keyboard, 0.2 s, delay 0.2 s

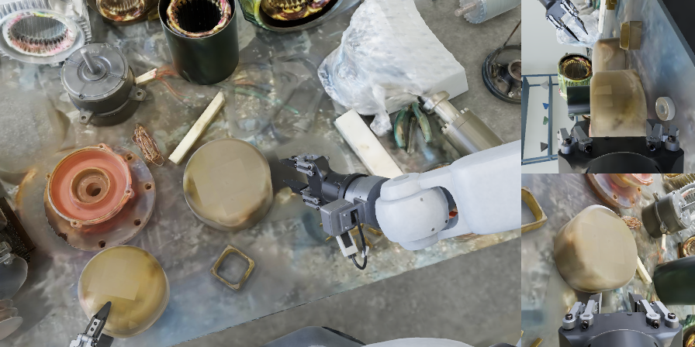R 46 885 338, -56 68 48, -22 -67 71, 40. L -250 897 86, 32 26 91, -8 96 -25, 75. Camera 1000, 0 94 35, 100 0 0

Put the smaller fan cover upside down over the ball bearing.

L> f2 s1 x19
